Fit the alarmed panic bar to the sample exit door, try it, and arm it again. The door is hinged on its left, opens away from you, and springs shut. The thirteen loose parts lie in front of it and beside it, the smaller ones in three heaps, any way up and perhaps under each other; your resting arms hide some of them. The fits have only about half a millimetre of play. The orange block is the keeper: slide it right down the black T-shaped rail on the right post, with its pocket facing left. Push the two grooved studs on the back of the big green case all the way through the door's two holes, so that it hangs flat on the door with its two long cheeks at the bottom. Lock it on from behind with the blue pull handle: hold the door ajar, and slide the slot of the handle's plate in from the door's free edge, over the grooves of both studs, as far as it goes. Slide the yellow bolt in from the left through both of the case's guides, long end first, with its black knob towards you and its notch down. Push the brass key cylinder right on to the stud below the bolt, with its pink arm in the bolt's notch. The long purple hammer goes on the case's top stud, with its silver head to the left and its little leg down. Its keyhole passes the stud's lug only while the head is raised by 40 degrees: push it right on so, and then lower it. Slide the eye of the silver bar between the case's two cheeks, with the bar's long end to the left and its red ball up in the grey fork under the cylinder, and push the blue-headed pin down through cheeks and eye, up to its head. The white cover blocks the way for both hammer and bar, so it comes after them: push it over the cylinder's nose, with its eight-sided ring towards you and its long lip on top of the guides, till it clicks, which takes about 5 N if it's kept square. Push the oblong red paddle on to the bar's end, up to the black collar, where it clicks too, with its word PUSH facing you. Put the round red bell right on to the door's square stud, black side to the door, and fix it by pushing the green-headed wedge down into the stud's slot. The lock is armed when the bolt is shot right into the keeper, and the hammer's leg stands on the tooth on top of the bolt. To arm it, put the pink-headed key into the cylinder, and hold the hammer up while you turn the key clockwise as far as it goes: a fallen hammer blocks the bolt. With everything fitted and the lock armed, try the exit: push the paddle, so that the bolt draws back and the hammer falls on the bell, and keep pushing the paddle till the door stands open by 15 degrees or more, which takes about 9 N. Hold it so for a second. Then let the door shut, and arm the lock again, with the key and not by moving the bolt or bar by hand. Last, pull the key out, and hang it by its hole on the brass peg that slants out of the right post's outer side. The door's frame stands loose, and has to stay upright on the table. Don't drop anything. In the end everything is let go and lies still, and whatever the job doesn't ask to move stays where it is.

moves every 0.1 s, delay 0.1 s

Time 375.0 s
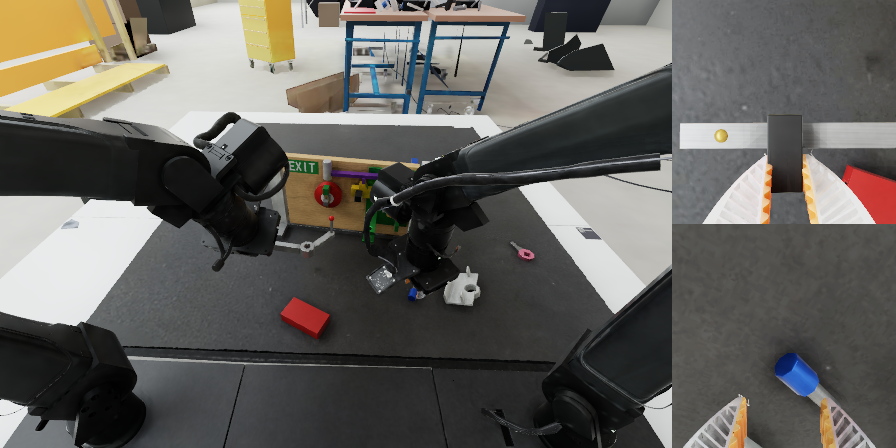C541 R536609336507599515448490585031 L469591343507587548598502482012

R489488507505477501500
R489488507505487503500
R490489507505493504500
R490489507505495505500
R490489507505496505500
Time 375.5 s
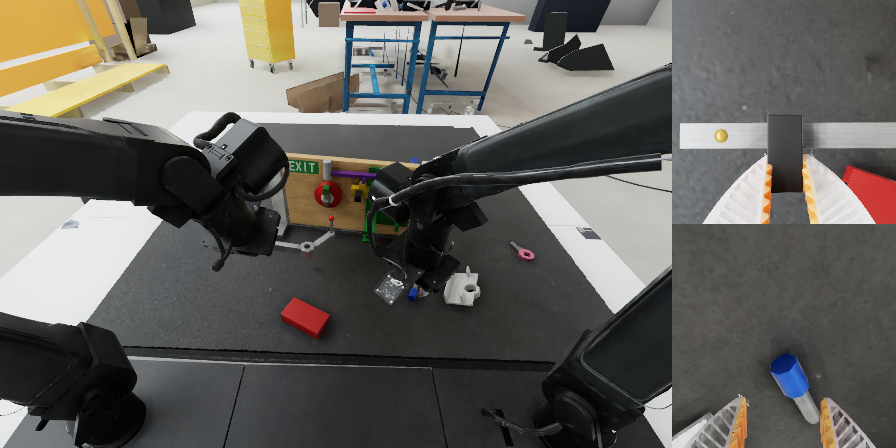C541 R536609336507598516431493572031 L469591343507587548598502482012

R490489507505497505500
R491490507504498505500
R492493506503499504500
R494496504502500503500
R495499502
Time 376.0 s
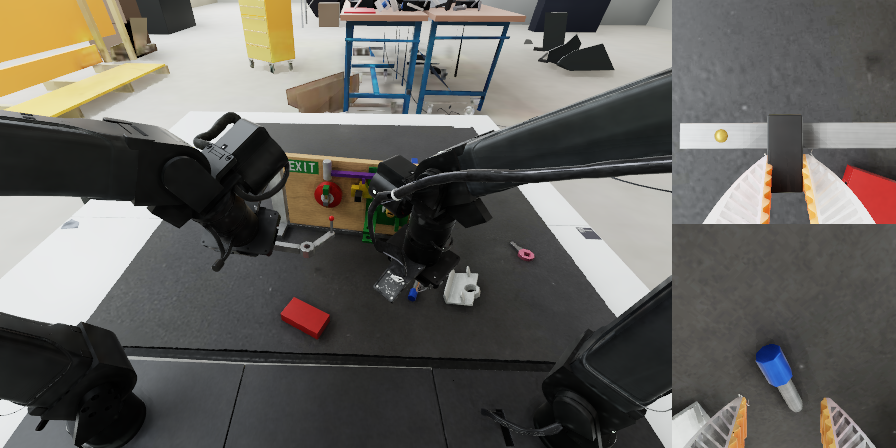C541 R534607337504598519429489569031 L469591343507587548598502482012

R496499502
R497500502
R498500501
hold
hold
